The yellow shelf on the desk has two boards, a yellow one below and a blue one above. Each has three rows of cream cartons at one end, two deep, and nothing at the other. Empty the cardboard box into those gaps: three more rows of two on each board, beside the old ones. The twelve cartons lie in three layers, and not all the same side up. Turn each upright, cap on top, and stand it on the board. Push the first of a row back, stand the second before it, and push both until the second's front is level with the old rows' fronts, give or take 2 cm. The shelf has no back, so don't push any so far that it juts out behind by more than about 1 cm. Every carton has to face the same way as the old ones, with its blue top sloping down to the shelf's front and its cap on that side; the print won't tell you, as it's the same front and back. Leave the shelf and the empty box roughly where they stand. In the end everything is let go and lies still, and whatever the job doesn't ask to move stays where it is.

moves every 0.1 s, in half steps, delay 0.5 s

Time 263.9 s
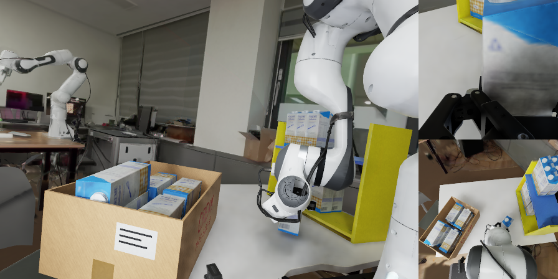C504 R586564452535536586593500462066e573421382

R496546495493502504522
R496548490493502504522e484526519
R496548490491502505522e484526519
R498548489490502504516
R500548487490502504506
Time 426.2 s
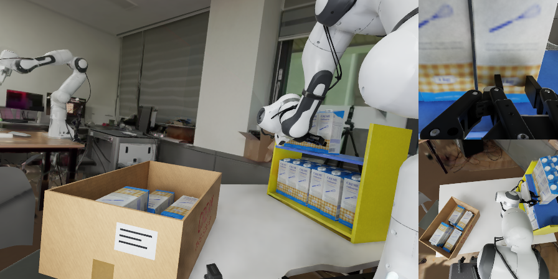C504 R631506504591523535536502407033e582422383

R538510528498498494500
R535510528498498494500
R529510525496498493500
R524510522498498491500
R520510520498498491500
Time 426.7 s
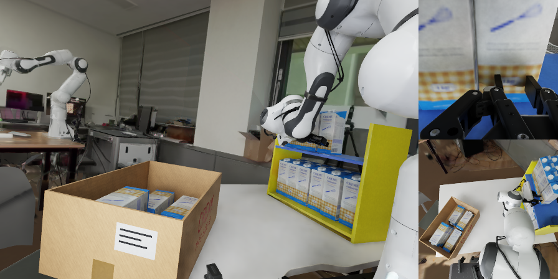C504 R635506506591523535536502407033e583424384

R519510518499498493500
R517510520499498493500
R516510518499498493500
R514510517
R510508512
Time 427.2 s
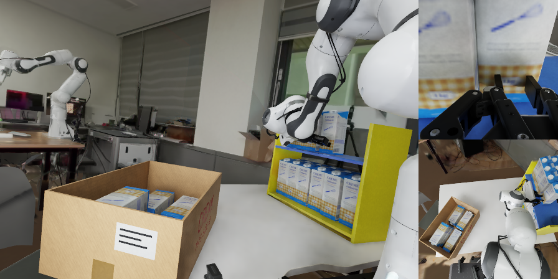C504 R637506507591523535536501407033e584425385

R505504506
hold
hold
R500496500
R500496500
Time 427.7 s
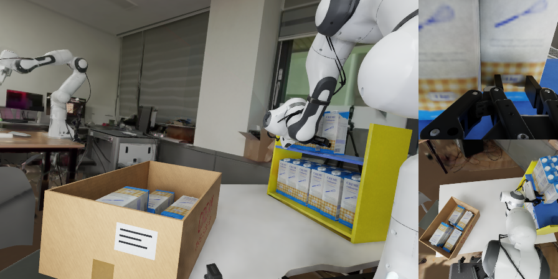C504 R639508509591521536537500407033e585426386

R482492492
R463486485
R435480474
R409474462
R405472455
R401472440498504501500
R400472433498506504500
R401472425497508505500
R420476432498506504500
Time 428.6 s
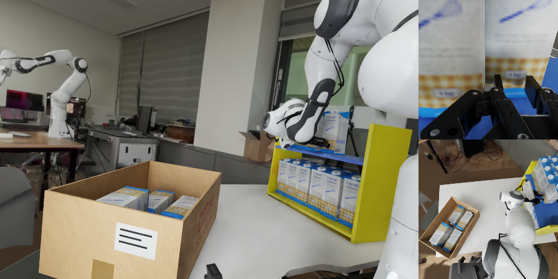C504 R636508510591520537538500407033e584427387

R422482425495512507500
R422490419494518511500
R414494413493522514500
R426494424494518511500
R426496424495520512540
